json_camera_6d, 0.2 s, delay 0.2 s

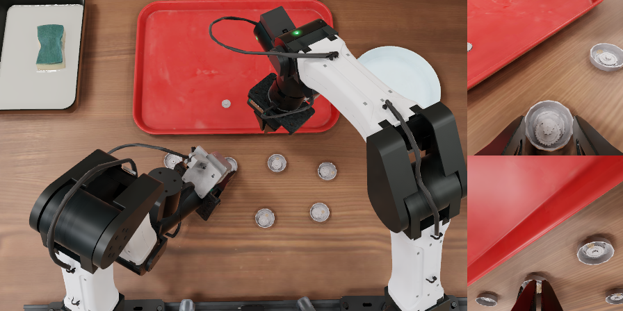R 62 -52 900, -23 44 87, 71 69 -16, 5. L -19 26 928, 63 -47 62, 70 68 -21, 34. Camera 913, 0 -30 -95
{"right": {"position": [0.062, -0.052, 0.900], "rotation": [0.665, -0.581, 0.470, 0.711, 0.686, -0.157], "gripper": 0.005}, "left": {"position": [-0.019, 0.026, 0.928], "rotation": [0.321, -0.566, -0.759, 0.704, 0.679, -0.209], "gripper": 0.034}}

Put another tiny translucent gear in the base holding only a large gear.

{"right": {"position": [0.014, -0.015, 0.894], "rotation": [0.658, -0.524, 0.541, 0.697, 0.695, -0.174], "gripper": 0.000}, "left": {"position": [-0.019, 0.026, 0.928], "rotation": [0.321, -0.566, -0.759, 0.704, 0.679, -0.209], "gripper": 0.030}}
